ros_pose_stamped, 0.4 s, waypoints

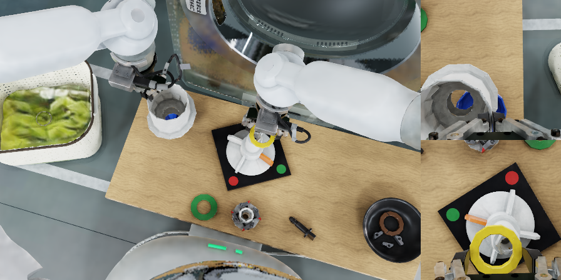R 473 -11 290, 0 0 -100, 1 100 0, 61. L 457 260 373, 0 1 -100, 3 100 1, 3. Camera 105 22 1264, 31 8 -95, 26 -97 0
right_pose: {position: {x: 0.4727, y: -0.0107, z: 0.2895}, orientation: {x: -0.006, y: -1.000, z: 0.001, w: 0.000}}
right_gripper: {position: 0.0615}
left_pose: {position: {x: 0.4573, y: 0.2597, z: 0.3729}, orientation: {x: 0.015, y: 1.000, z: 0.003, w: 0.001}}
left_gripper: {position: 0.0031}

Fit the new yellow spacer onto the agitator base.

right_pose: {position: {x: 0.4701, y: 0.0040, z: 0.2896}, orientation: {x: -0.006, y: -1.000, z: 0.000, w: 0.001}}
right_gripper: {position: 0.0507}
left_gripper: {position: 0.0000}
